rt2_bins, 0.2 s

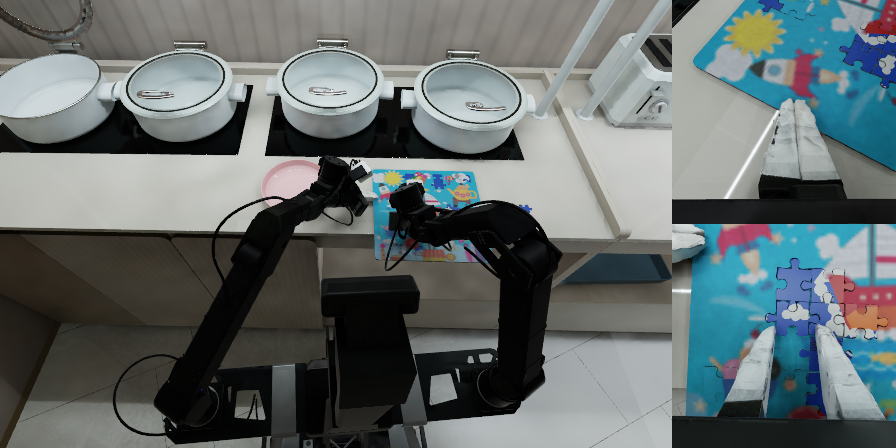R 412 -177 17, 67 -4 -74, -7 -100 -1, 33. L 489 -102 14, 36 -79 -50, -91 -41 -1, 0. Camera -113 44 809, 54 -4 -84, -6 -100 0

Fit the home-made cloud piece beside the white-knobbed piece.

0 128 128 132 129 127 128 171 128 128 130 128 128 128 255
